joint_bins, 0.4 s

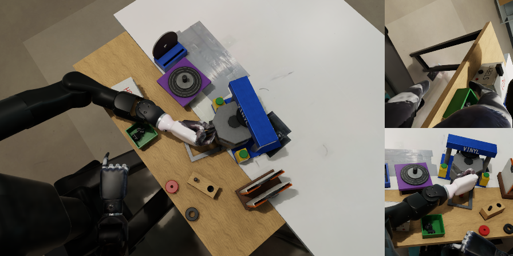R joints -9 -21 49 -36 -63 2 17, 227 66 85, 4 79 -61, 45 53 72, 48, tips -19 75 183, -19 138 191, -27 87 128, -44 92 126, -64 97 121. L joints -54 22 -64 24 125 14 16, 566 -31 119, 98 -18 -7, -18 -98 2, 9, tips -2 109 162, -4 145 167, 13 111 115, 30 104 112, 46 110 111. Camera 399 -187 917, 13 24 -96, 85 -52 -1

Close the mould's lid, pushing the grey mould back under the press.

128 128 128 128 128 128 128 114 128 128 128 128 128 128 128 128 128 128 128 128 128 128 128 122 119 130 152 124 133 142 15 128 128 128 128 128 128 128 128 128 128 128 128 128 128 128
